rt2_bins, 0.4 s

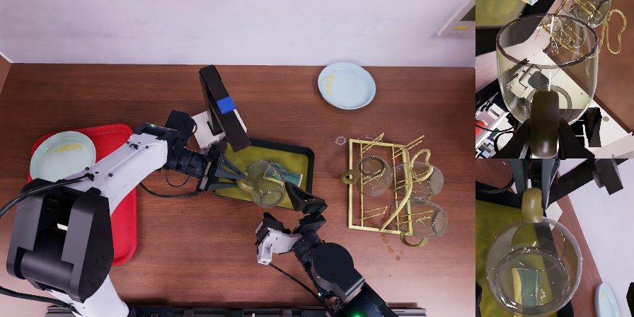R 258 -86 163, 84 42 -34, 50 -37 79, 95. L 317 0 138, -24 -94 -24, 54 -34 77, 17. Camera 149 -1 707, 36 1 -93, 2 -100 0

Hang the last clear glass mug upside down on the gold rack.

0 144 137 117 126 131 129 1 128 128 128 129 128 128 255
